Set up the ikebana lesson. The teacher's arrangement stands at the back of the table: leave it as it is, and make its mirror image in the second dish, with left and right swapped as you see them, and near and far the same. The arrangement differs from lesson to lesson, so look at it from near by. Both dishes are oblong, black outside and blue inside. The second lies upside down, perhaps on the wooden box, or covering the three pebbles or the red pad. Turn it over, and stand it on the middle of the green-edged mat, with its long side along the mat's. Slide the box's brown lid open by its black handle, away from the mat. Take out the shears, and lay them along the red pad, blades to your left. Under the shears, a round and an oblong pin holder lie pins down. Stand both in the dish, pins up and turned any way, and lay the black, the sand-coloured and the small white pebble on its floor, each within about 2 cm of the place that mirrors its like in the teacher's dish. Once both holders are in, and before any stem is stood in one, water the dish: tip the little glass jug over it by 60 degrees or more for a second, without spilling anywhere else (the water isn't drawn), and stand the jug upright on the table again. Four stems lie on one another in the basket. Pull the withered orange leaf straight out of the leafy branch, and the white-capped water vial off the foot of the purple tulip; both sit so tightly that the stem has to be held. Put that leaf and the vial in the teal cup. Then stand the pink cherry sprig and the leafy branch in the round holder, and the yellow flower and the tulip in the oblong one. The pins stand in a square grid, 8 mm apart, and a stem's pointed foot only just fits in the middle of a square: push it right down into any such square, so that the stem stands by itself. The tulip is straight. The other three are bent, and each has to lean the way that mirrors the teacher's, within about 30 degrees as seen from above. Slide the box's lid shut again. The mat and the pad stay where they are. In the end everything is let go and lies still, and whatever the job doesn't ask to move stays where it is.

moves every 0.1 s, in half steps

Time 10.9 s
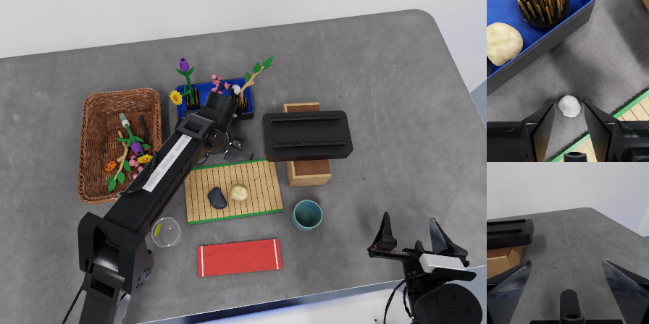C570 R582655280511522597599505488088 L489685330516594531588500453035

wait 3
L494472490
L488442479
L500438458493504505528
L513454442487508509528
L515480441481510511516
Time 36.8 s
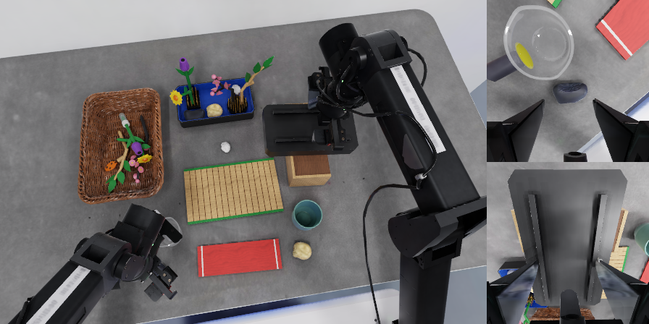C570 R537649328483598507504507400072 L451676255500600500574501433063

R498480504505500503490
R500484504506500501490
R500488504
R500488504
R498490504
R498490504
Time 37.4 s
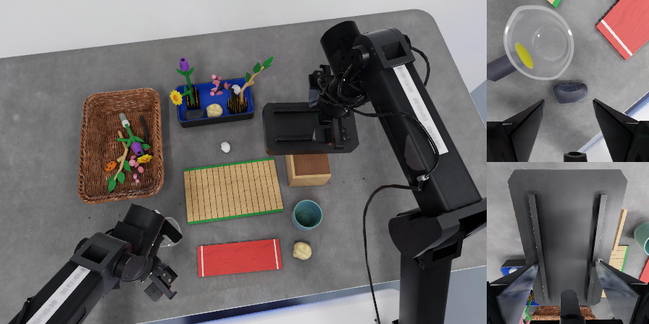C570 R537648328483598508504509400072 L451676255500600500574501433063

R498492504
R501496503
hold
hold
hold
hold
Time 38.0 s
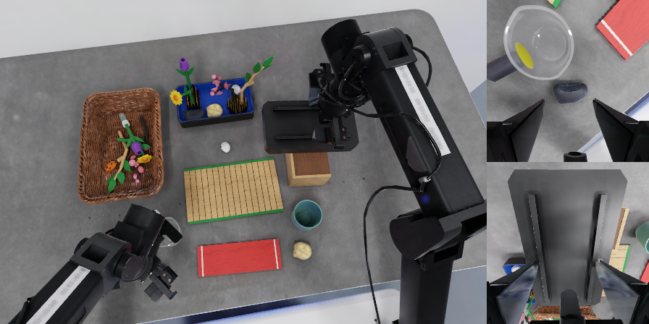C570 R536647328483598509504510401072 L451676255500600500574501433063

R494494488514490502490 L513474500502506487472
R484488477527482504490 L527448500504512473472
R475478479539474506490 L537432498507516463484
R469478485541472507490 L538434494507516463500
R474482485542474505490 L538434494507516463500
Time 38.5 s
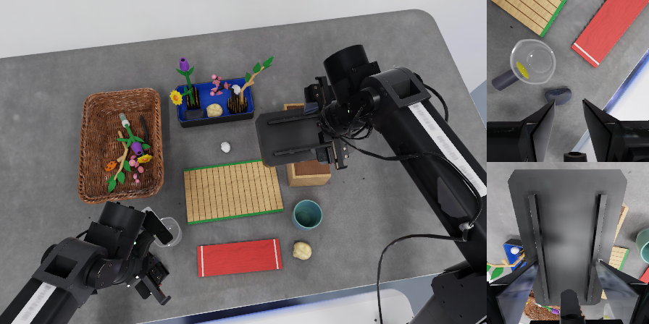C570 R533645320477594526518530406072 L458663255522597504567488427036

R476480486542474505490 L540434495505518462500
R476478486542474505490 L540434495505518462500
R476476486542474505490 L540432495508518461500
R474476485544474506490 L540432495508518461500
R472472484544472506490 L540430495508518461500
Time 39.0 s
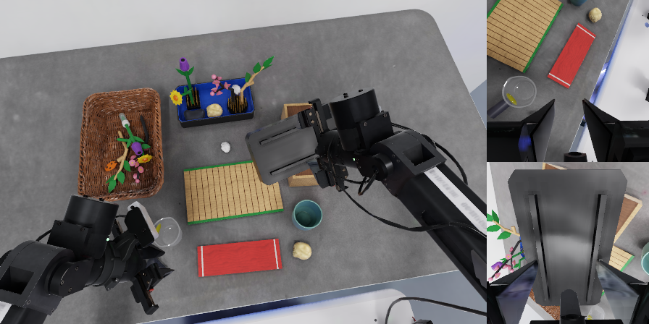C570 R529643312467582546534556424072 L466647255551586505552474419036

R471470486544472506490 L540430495508518461500
R470470483543472507490 L540430495508516461500
R468468483545472508490 L540430495508516461500
R468466483545472508490 L540428495508518461500
R468462483545472508490 L540428495508518461500
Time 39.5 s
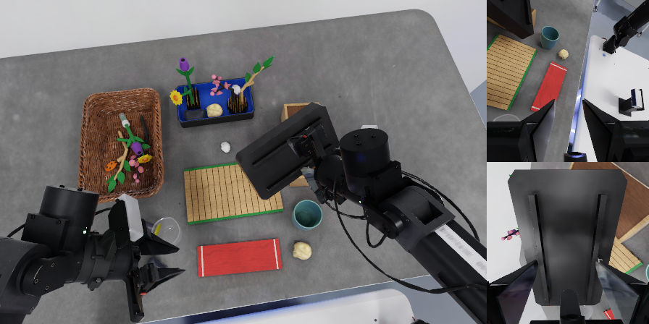C570 R524640305453566559545575452072 L475631255574567502533466412036

R469462481545472508490 L538428494508516460500
R468460478545472508490 L538428494508516460500
R467460477547470509490 L538426496508516460500
R467458475547470509490 L538426496510516461500
R467456475547472509490 L538424496510518461500
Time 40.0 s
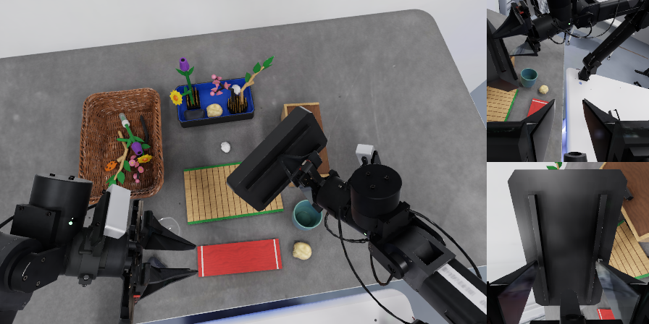C570 R519637298438546564548586485072 L484614255591541495512464407036

R468454474548472510490 L525450499508512475500
R469456472548470510490 L512480499503506488500
R470454470549470508490 L503496499
R470454470549470508490 L503496499
R471452468548470510490 L503496499
